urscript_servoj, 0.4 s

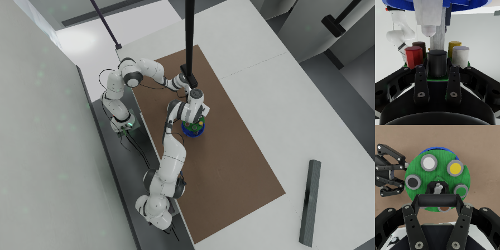R joints 29 22 17 -69 -7 90 54, 495 36 309, 0 0 -100, -15 -99 0, 65. L joints 15 28 -27 -107 -71 88 -47, 518 94 211, -33 -94 1, 94 -33 0, 37. Camera 273 -331 1453, 13 28 -95, 91 -42 0
servoj([0.5127, 0.3897, 0.2895, -1.1972, -0.1211, 1.5671, 0.9454]) # right
rq_move(67) # right
servoj([0.2598, 0.4898, -0.4776, -1.8762, -1.2465, 1.5405, -0.8269]) # left
rq_move(148) # left

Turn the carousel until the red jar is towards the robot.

servoj([0.5062, 0.3923, 0.2968, -1.1969, -0.1260, 1.5697, 0.8443]) # right
rq_move(184) # right
servoj([0.2598, 0.4906, -0.4778, -1.8735, -1.2441, 1.5405, -0.8269]) # left
rq_move(255) # left
